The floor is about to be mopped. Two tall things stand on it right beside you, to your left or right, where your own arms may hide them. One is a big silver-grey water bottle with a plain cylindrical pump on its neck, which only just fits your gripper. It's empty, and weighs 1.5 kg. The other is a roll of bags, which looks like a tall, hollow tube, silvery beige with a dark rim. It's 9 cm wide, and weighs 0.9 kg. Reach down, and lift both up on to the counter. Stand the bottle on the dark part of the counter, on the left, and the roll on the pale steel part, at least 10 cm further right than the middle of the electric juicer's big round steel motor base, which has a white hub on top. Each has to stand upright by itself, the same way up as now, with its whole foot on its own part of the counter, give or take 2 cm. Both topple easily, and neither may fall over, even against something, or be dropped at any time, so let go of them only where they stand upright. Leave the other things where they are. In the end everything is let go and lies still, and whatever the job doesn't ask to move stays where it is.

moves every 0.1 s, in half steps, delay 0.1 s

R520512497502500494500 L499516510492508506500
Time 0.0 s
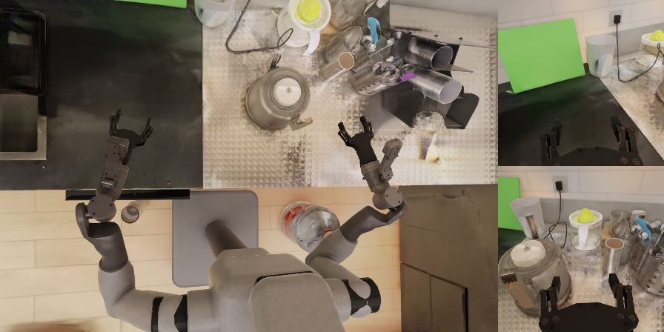C578 R627722294471525592596501529072e616750174 L465725290523527594597502476073e456743159

R538526492503502490500 L499530520485516513500
R555540487503504488500 L495536524479520517500
R559544485503502486500 L497538524477522519500
R563544483503502488500e520494465 L493536516475522521500
R565544481505504490500 L493534510475522521500
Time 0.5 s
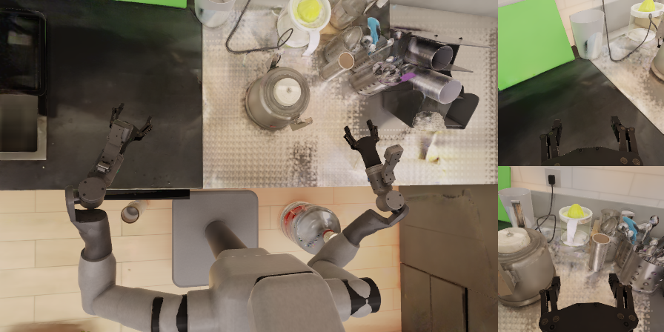C578 R638728292475524594595490528072e618750169 L466733294533544584591509460073e443734166

R567544478505504490500 L486532503475522521500
R565542477506504492500 L482532495475520521500
R565540475506504496500 L471534483473516523500
R563540473506506496500 L469534476473516523500
R565536471508506498500 L462534466473514523500
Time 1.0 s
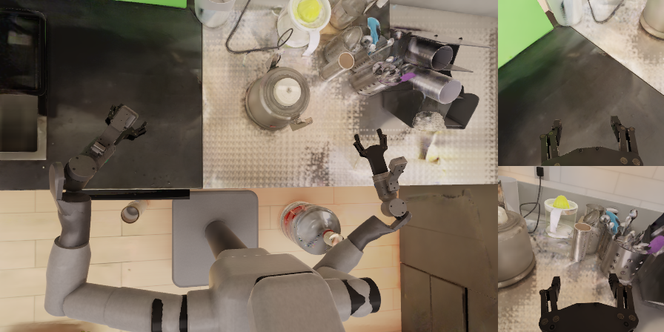C578 R655738286479518596595480524072e620749163 L461743291535570562579513440073e428714174

R562534469508506500500e509494480 L456532458473512523500
R564536467508510500500e507494480 L453532452475510525500e472420499
R564534465508510500500 L453530450477510525500e478426497
R564530463508510502500 L457530446477510525500
R564530463508512504500 L459528444477510525500
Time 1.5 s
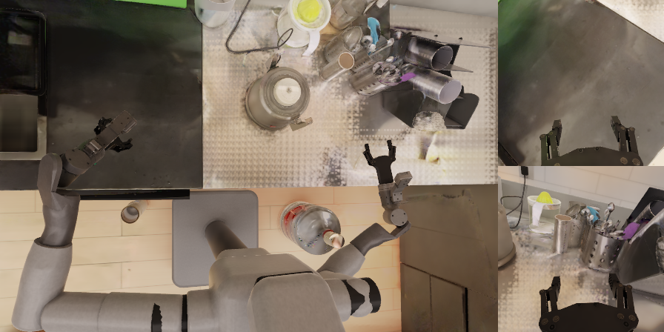C578 R670745278486510599596477516072e621748160 L450751279523588541569515430073e422696174

R562528461510512503500 L463526440479512525500
R560528459510512503500 L469526438479512523500
R560528457508514506500 L472530433477514523500
R560526457508516506500 L476530433477514523500
R558524455508516506500 L480526433479514521500
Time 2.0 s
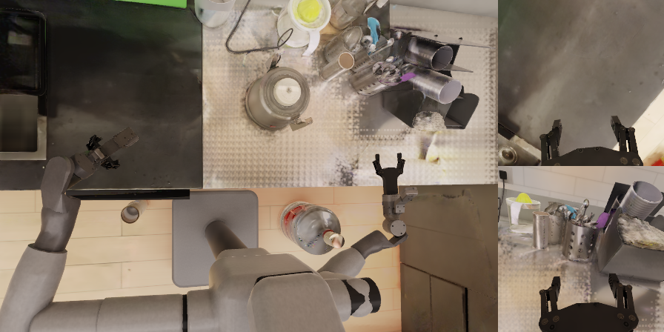C578 R685751269497500600598479503072e620748159 L442758264507597522558514420073e420684173

R558524453508516506500e503496488 L484524431479512519500e500448496
R558522451508518508500e503496488 L484524427479510517500
R558524451508518508500 L486522427479508513500
R558520451508518508500 L480520427479502511500e506452500
R558522451508518508500 L480518429478498509500e506458500
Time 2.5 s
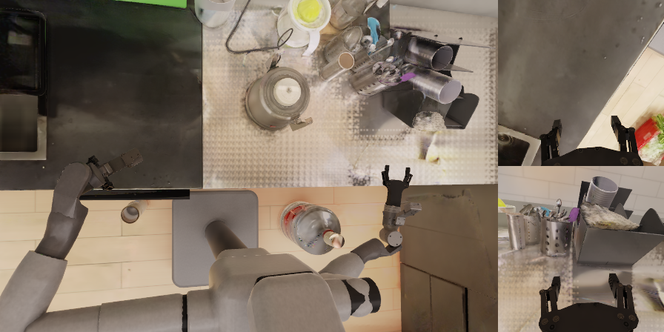C578 R699756257512493599598485487072e620747158 L438763246495600504551506414073e421671172

R556518451508520508500 L480514429480494507500
R556520453508520508500 L478512429482490505500
R556518451511522509500 L476512429484488505500
R556520451509522510500 L476512431484486503500
R556518451509522510500 L478516429486484501500
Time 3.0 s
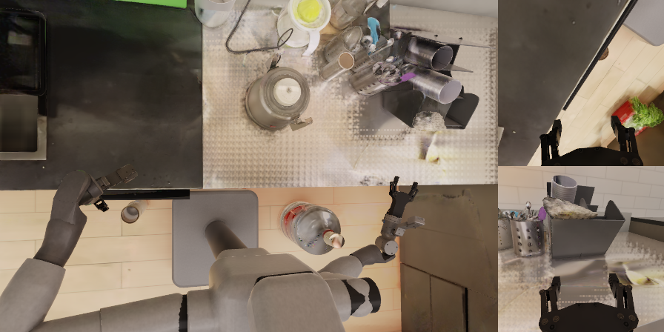C578 R712760245529487595595494470072e620748159 L433766228492599487558494419073e423662170

R554520451509522512500 L478518433488482501500
R554522451509524512500 L480522433490482499500
R553522449509524512500 L482526433492482496500
R551524449511524511500 L485532435496484494500
R552526451509526512500 L487538439498484494500
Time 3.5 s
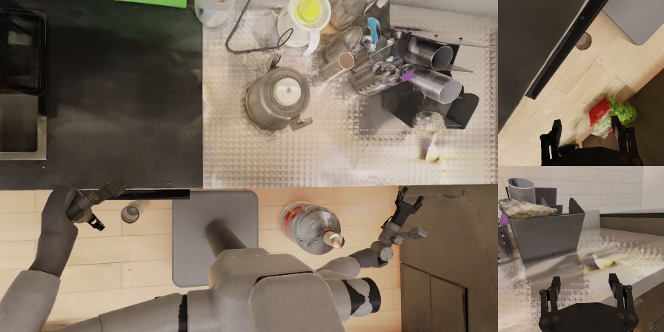C578 R724765234547484587588505453072e620748160 L429772213497598479569487429073e424657167

R550528453509526514500 L491538448500488494500
R548530453509526516500 L496536458500492494500
R548538453507526516500 L497522476500494496500
R546538454507528516500 L497510490e497510488
R544540456507528516500 Le497510488
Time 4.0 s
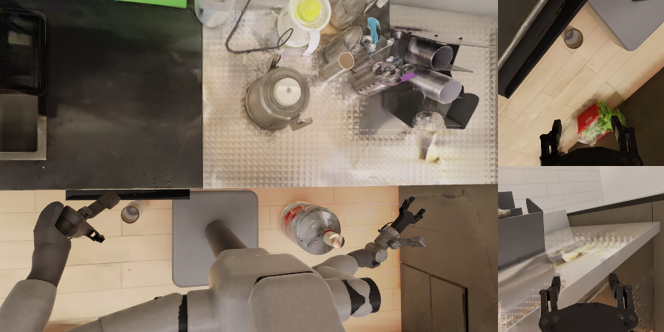C578 R736774222568486572574518435072e620749164 L428779203503598479574483434073e425655165

R540542458505528518500
R538550458505530520500
R534550460503530518500
R528558462503530520500
R524558461503530520500
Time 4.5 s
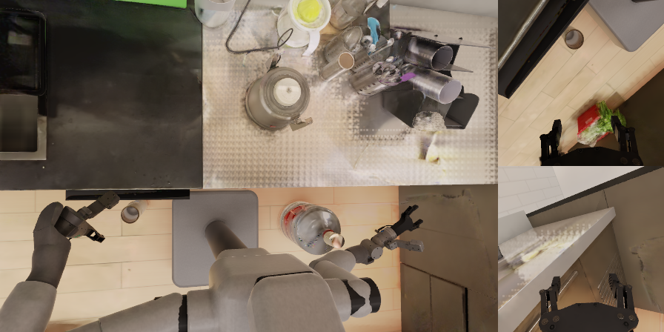C578 R747786209587497549547531418072e620749169 L428780203503598479574484435073e425656164

R520560463501530522500
R516560463499532522500
R510558465501532522500
R506560466501532522500 Le497508488
R500556466499530522500 Le497510488
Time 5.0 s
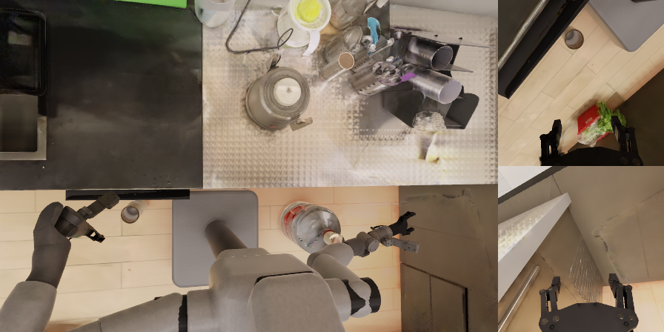C578 R751800200596513525519537409072e620749175 L428780203503598479574483435073e425657164

R496554468499530522500
R490546466499532520500
R486546469501532522500
R480542469501532522500
R478536469501532520500
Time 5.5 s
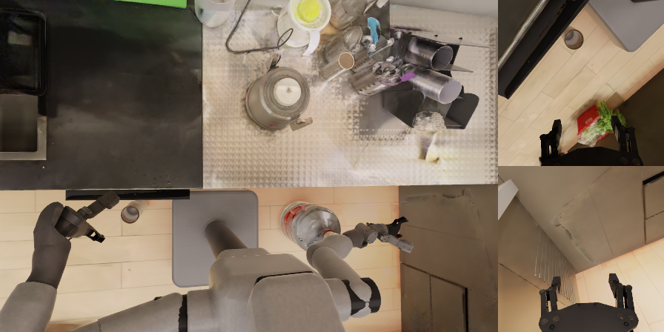C578 R750813190595532497485536408072e619749182 L428780203503598479574484435073e424658163

R472534469501532520500
R468532470503532522500
R462528472505530522500
R458526472505530520500
R451526475505532520500
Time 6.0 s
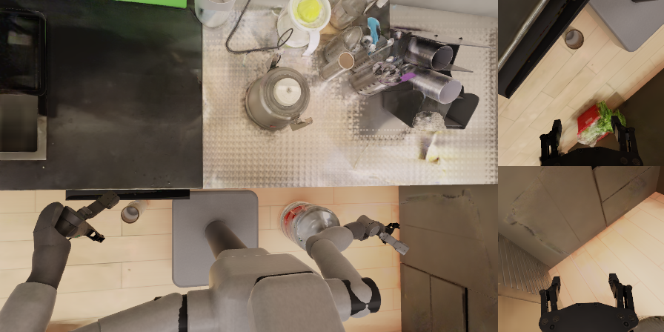C578 R741822180581551470451530418072e618748190 L428780203503598479574484435073e424658162

R447526479507532522500 Le499508490
R441526483509532522500 Le499508490
R437526483509530522500
R431528492509528522500
R432526494509528520500
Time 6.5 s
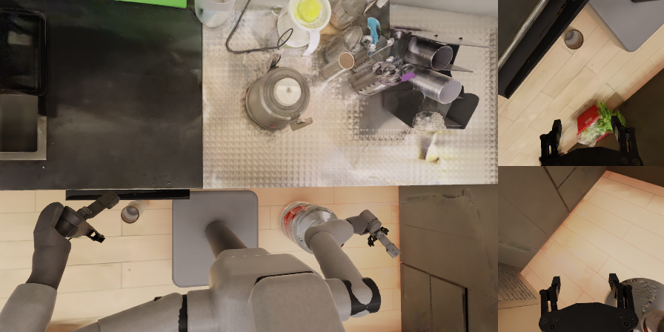C578 R727828175561566455427523435072e616747196 L428780203503598479574483435073e424659161

R430526502509526520500
R430526504507522520500
R428526508507520518500
R428526510507520516500
R429526514507520516500
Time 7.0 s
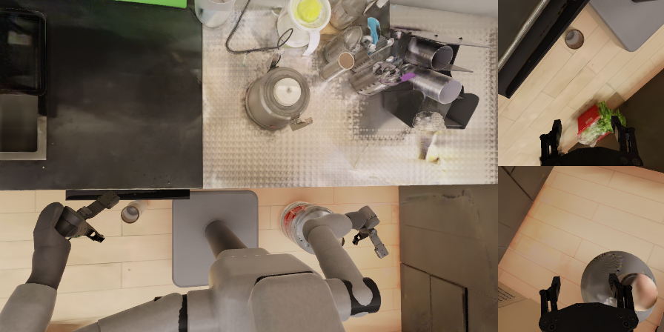C578 R708836175537578449412512454072e613745202 L428780203503598479574484435073e424659161

R433524516505518514500
R459514512504510508500
R463514512502508508500
R460514510502508508500 Le499508490
R459516512502508508500 Le499508490
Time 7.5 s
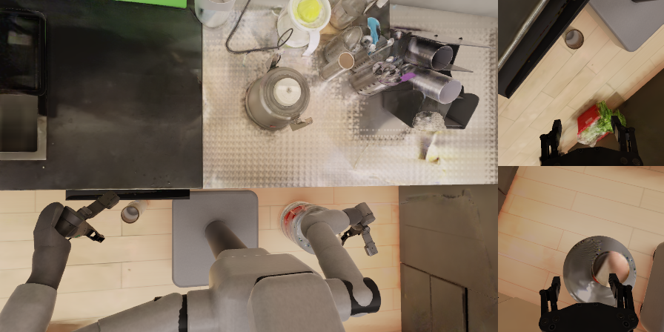C578 R696840177525582448407505464072e611744205 L427780203503598479574484435073e424659161

R468512510502506506500
R476508507502504504500
R476508507502504504500
R478508507
R482506507500504502500
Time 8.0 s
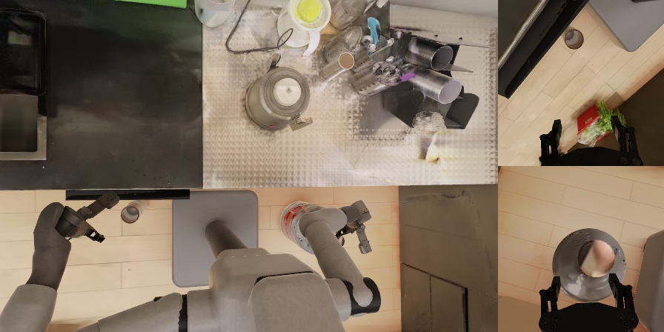C578 R690842179520583448406502467072e609743207 L428780203503598479574484435073e424660160

R484506505
R484506507500502504500
R482506505e501492514
R486504505500502502500e501492516
R490504507
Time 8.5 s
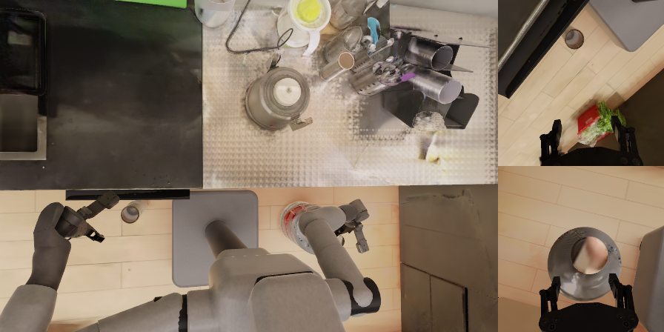C578 R687843180518583447405501469072e609742208 L428780203503598479574484435073e424660160

R496502504
hold
hold
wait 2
R501508480502502502500
R504514458
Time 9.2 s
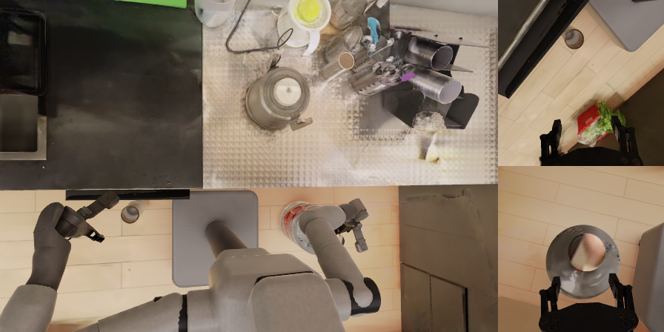C578 R686844180517584448405500470072e609742208 L428780203503598479574484435073e424660160

R507518450
R506522458
R503530474
R501534482
R501522490
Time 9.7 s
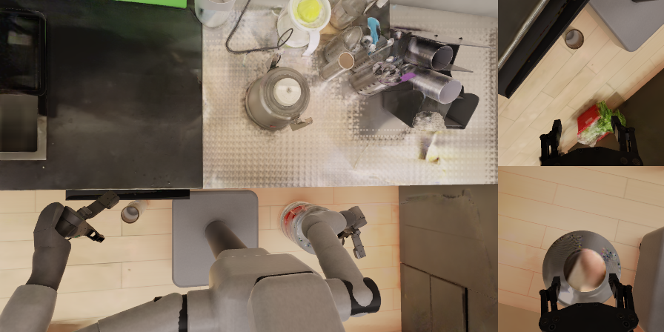C578 R687850172517584448405500470072e613744204 L428780203503598479574484435073e424660160

R501520490
R503522490
R501522490
R502512492
R500510492
